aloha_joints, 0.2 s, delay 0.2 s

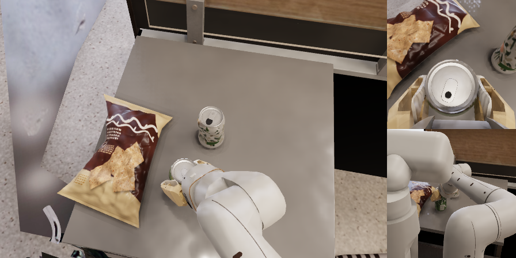R joints -1 7 39 88 -3 50 -3, 552 44 74, 47 44 -76, 69 -73 0, 71. Camera 316 -17 751, 46 7 -88, 14 -99 0
[-0.018, 0.117, 0.684, 1.543, -0.047, 0.875, -0.061, 0.44]

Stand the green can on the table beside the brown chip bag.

[-0.021, 0.118, 0.686, 1.548, -0.047, 0.870, -0.061, 0.61]
